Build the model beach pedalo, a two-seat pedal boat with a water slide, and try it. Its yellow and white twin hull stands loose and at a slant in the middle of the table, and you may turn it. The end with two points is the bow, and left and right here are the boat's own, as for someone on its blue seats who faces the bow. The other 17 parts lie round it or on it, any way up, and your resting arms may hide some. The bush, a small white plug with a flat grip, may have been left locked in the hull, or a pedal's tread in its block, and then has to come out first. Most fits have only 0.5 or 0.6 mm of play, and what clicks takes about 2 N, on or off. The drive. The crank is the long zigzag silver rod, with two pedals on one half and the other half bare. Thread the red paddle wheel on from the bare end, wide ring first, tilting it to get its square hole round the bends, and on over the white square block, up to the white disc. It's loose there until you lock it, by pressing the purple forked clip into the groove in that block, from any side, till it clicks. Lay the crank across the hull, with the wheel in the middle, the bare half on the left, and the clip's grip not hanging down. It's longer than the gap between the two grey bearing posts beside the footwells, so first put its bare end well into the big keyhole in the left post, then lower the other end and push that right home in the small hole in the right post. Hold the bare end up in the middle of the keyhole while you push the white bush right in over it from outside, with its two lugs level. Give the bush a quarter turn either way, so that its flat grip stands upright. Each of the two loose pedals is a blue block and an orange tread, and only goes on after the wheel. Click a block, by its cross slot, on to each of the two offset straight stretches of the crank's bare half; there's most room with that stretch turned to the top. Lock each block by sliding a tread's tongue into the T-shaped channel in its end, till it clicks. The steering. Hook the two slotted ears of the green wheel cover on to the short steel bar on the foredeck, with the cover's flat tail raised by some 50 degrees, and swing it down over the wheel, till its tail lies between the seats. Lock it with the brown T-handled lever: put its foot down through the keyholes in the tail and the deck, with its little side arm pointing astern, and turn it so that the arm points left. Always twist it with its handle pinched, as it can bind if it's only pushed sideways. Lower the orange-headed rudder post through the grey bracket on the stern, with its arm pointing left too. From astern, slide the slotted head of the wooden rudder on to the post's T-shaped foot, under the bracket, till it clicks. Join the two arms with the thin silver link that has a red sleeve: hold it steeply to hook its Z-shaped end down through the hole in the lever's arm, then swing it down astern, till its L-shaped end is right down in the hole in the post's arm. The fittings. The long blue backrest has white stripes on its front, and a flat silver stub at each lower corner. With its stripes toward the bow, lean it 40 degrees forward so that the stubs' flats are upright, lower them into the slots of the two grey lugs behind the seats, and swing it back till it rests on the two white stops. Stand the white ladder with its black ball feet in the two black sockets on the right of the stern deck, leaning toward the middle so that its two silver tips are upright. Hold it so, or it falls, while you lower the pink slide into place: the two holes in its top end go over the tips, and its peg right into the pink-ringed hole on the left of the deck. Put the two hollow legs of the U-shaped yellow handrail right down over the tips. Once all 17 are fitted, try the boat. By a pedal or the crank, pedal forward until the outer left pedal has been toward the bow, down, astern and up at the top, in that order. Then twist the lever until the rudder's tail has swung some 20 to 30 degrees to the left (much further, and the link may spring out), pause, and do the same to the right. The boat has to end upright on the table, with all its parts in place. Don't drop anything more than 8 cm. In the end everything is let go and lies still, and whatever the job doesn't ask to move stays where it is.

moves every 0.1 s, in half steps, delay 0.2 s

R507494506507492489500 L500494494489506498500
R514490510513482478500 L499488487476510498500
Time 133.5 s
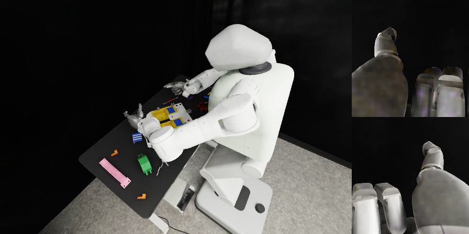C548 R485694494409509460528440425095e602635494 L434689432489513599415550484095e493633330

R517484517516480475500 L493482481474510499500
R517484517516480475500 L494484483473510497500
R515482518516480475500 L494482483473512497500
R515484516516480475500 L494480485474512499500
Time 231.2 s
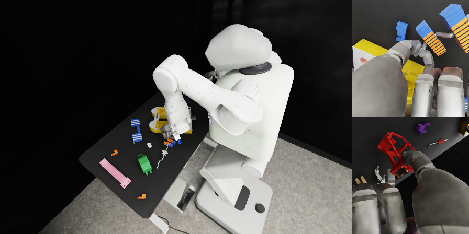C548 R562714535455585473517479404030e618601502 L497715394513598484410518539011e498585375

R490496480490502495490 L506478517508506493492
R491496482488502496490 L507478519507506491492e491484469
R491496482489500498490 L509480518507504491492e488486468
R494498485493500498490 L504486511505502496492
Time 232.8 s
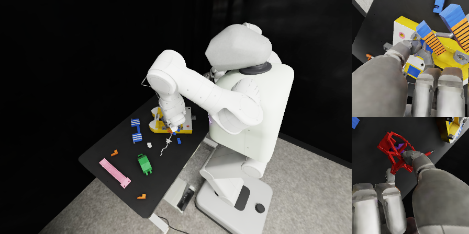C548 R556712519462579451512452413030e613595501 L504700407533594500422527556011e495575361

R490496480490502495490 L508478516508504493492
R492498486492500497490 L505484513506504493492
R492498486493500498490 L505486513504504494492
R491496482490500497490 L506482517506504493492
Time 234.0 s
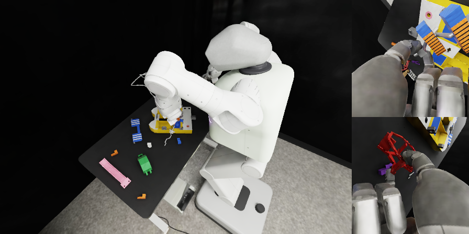C548 R551710507468569435506433426030e609594501 L508688418549587510433530568011e494573353

R490498480490502497490 L506480517508504493492
R490498480489500498490e480498497 L506480517508504493492
R492498479488500496490e478496498 L508480516508506493492
R494498485492500497490 L507484512506504493492
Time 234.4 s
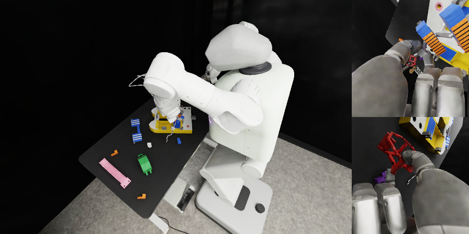C548 R549709503469564429504427432030e607594501 L510683421554583513437530572011e494573351

R492498486492502497490 L507484512506504493492
R491496482490502497490 L506482517506504493492
R490496480490500495490 L507480519506504493492
R490496480490500495490 L508480516507506491492
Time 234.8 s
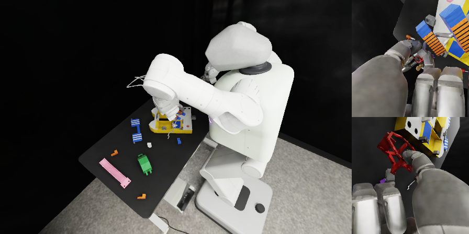C548 R547709500470560426502422437030e604593500 L512679424559580515441529575011e493573350

R490496480490500495490 L508480516507506491492
R492498479488500496490 L508480516508504493492
R494498485491500499490 L507486512506502493492
R494498485492502497490 L505486513504504494492
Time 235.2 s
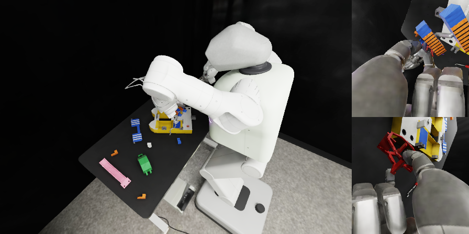C548 R545708495473554421499417444030e603594500 L514675428564575517446528579011e493574350

R491498482490502495490 L508482516506506493492
R490498480490500497490 L509480518508504493492e491516486
R490496480490500497490 L508480516507504491492e490520485
R490496478490500495490 L506480517507504491492
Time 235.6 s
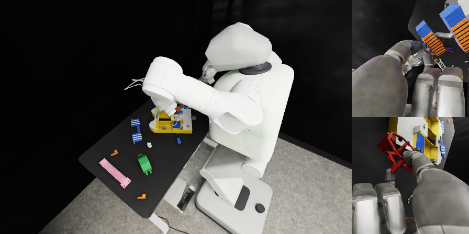C548 R544707492473550418497414449030e601595500 L515671431568571518450527582011e492576349

R492498479490502495490 L508480516508506493492
R494498485490502497490 L507486512504504494492
R492498486490500497490e483500496 L507486512504504494492e491518488
R491498482490500497490e479500495 L508482516508504493492e490524485
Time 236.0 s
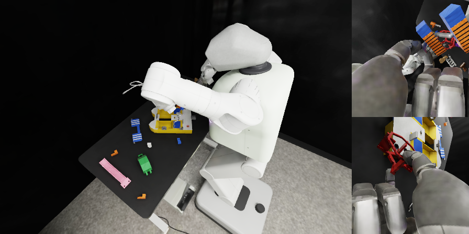C548 R542707488474544414494411455030e599595499 L517667434573566519454526585011e491579347

R490496480490500497490 L506482517507504491492
R492496479490500495490 L508480516507506491492
R490498478490500495490 L508480516508504493492
R490498478490502495490 L508482516508504493492e492526490
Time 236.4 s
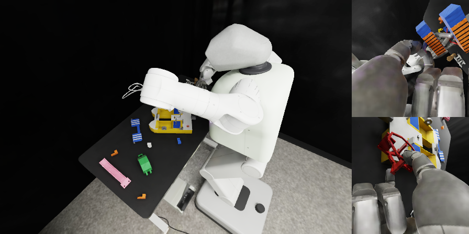C548 R541706485475539412492408461030e596596499 L518664438577561520458524587011e489582346

R494498485492502497490 L507486512504504494492e491530486
R494498485490500497490 L504488511504504494492
R491496482490500497490 L508482516508504493492
R490496480490500495490 L509480518507504491492
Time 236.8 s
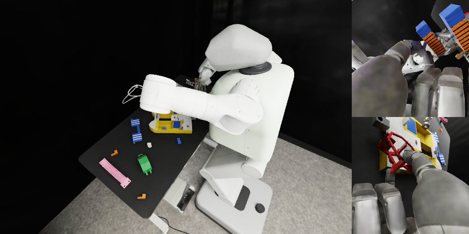C548 R539706481475534409489406468030e594597498 L520660441580556520462522590011e488586345

R490496480488500496490 L508480516507506491492e493530494
R492498479489502498490 L508480516508506493492e493536492
R492498479490502495490 L506484517505504492492
R494496483492500497490 L507488512504504494492
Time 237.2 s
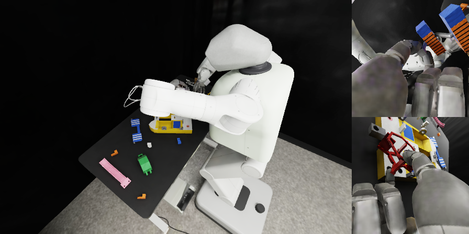C548 R537705477476527407487404475030e592599498 L521656444584550520467519592011e487589346

R492496484493500498490 L509486512506504493492
R491496482490500497490 L508482516508504493492e494532496
R490494480488500496490 L509480518508504493492e494540496
R492494479488502496490 L508482516505504492492
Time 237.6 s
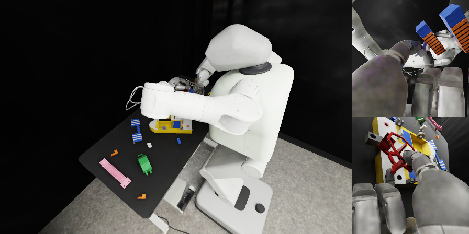C548 R536704473476521405484403483030e590600498 L523651448587544519471515595011e487594347

R492496479490502495490 L508482516505506492492
R491496482490500495490e479502491 L508482516506506493492
R492496484492500497490e479500491 L507486512506504493492e497534499
R496486489 L509484512506504493492e498542494
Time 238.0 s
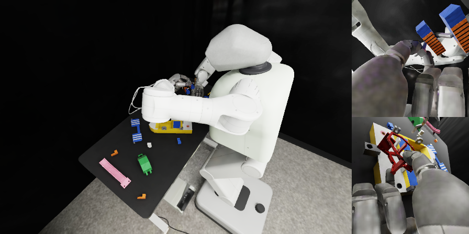C548 R534703469476514404480402491030e589601497 L525648451590539518475512596011e486599348

R498476494497500499490 L507486512505504492492
R497472497 L508484516506504493492
R497472497497500499490 L509482518506504493492
R497470497e493474494 L508482516508504493492e503536507
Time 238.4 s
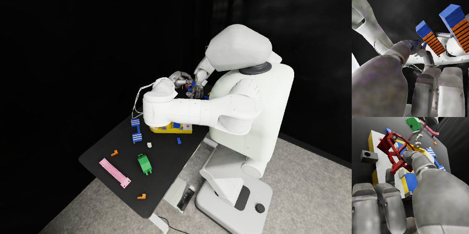C548 R533699467477512404479402493030e587599496 L526644454593534517478510597011e486604348

R496470495496500501490e490472491 L510482515508506493492e502544506
R494472496 L508486514505504492492
R497484499 L505490509502502495492
R500496500
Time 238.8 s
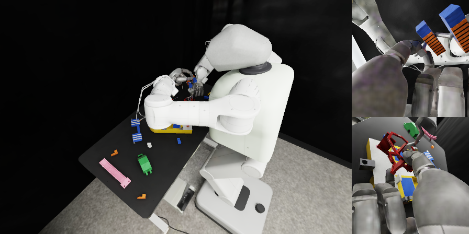C548 R533694466477510403479402495030e587594495 L528640457595528516482505598011e487609350

hold
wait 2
R501492504502506499490
R504486505504508499490
R501488504
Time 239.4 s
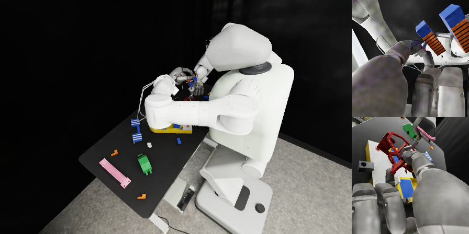C548 R533692466476510403479402495030e587593495 L528640458595526516483505598011e487610351

hold
hold
hold
hold
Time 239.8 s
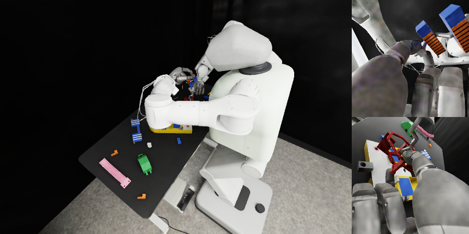C548 R533690466474512404479402494030e589590495 L528640458595526516483505598011e487610351

R500490500501500497490
R500480500500500494490
R498476501500500494490
R497476499502500495490e483466483
R493476498e474466478
R489476498
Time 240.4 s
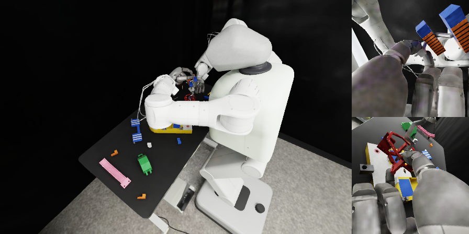C548 R533686467474514405474404494030e589586494 L528640458595526516483505598011e487610351

R490482497498500505490
R490488497498500511490
R495494498496498517490e497502499
R499496498494498519490e501506502
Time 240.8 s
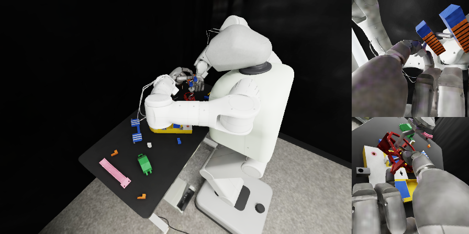C548 R531683466473513404477403494030e587583492 L528640458595526516483505598011e487610351

R502498499494500519490
R502498499494500519490
R502500499498500511490
hold
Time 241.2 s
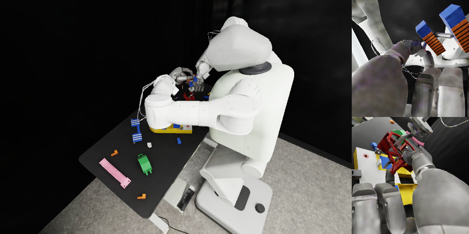C548 R531682466472505404490401497030e588585493 L528640458595526516483505598011e487610351

hold
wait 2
R500498500497500510490
R501496502496502517490
R503498501494502519490
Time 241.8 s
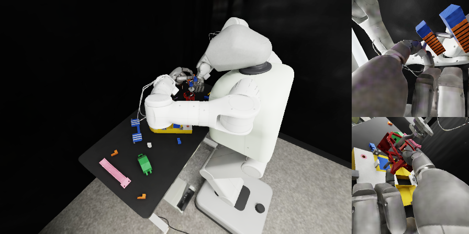C548 R531682466472503404495400498030e590586495 L528640458595526516483505598011e487610351

R504500499493500522490
R504502500494500524490
R504502500494500524490
R504502500493500522490
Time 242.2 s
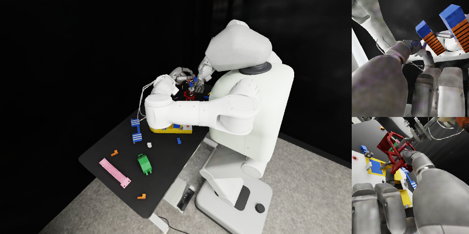C548 R532681466472494404513401502030e594591497 L528640458595526516483505598011e487610351

R504502500493500522490
R507498502493500522490
R510496503493500522490
R514494503496502512490
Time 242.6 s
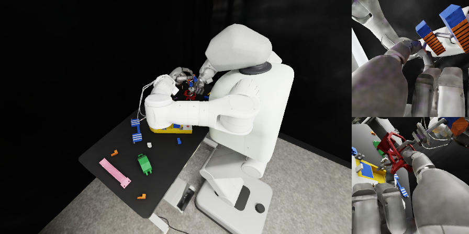C548 R533681466474485405530405507030e597597499 L528640458595526516483505598011e487610351

R517492504
R515490505
R517488504501500497490
R519486504502500495490
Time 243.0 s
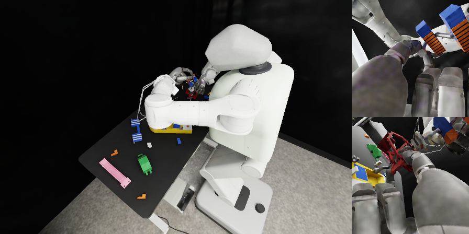C548 R535680467474482405535407508030e601598500 L528640458595526516483505598011e487610351

R510484503503500486490e522474500
R503484503505500479490e511466496
R501486502507500478490
R498486501507500478490
